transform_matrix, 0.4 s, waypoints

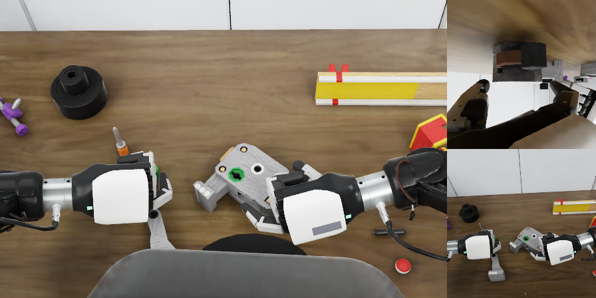R 415 -33 57, 67 55 -50, -64 77 0, 91, tips -5 82 187, -4 192 181, -14 122 115, -33 124 111, -52 127 109. L 459 164 40, 75 -27 -60, -34 -94 0, 33, tips 9 116 181, 8 168 177, 17 123 114, 36 124 110, 55 127 108. Camera -5 -6 864, 52 5 -85, 0 -100 -6
right matrix: -0.382 -0.639 0.668 0.415 -0.322 0.769 0.552 -0.033 -0.866 -0.004 -0.499 0.057; gripper: 0.091; thumb: -0.005 0.082 0.187; index: -0.004 0.192 0.181; middle: -0.014 0.122 0.115; ring: -0.033 0.124 0.111; little: -0.052 0.127 0.109
left matrix: 0.569 -0.340 0.749 0.459 -0.204 -0.940 -0.273 0.164 0.797 0.003 -0.604 0.040; gripper: 0.033; thumb: 0.009 0.116 0.181; index: 0.008 0.168 0.177; middle: 0.017 0.123 0.114; ring: 0.036 0.124 0.110; little: 0.055 0.127 0.108

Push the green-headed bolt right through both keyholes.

right matrix: -0.381 -0.640 0.668 0.416 -0.322 0.769 0.552 -0.033 -0.867 -0.005 -0.499 0.057; gripper: 0.097
left matrix: 0.564 -0.345 0.750 0.476 -0.211 -0.939 -0.273 0.160 0.799 -0.004 -0.602 0.020; gripper: 0.041; index: 0.008 0.167 0.177
